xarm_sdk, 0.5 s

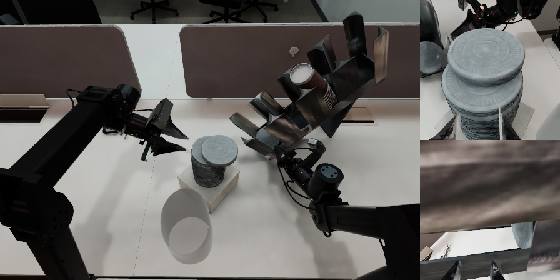R 402 -205 132, 89 42 -15, 14 -58 -81, 24. L 350 81 239, -12 -91 -40, -99 13 0, 35. Camera -16 -3 733, 61 2 -80, 1 -100 -1
right.set_servo_cartesian([402.4, -204.7, 131.9, -100.4, -35.0, -58.8])
right.set_gripper_position(231)
left.set_servo_cartesian([350.5, 81.0, 239.1, 179.9, -66.6, -97.6])
left.set_gripper_position(336)

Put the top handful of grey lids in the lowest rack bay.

right.set_servo_cartesian([332.9, -130.2, 193.2, -95.8, -11.3, -38.1])
right.set_gripper_position(299)
left.set_gripper_position(326)
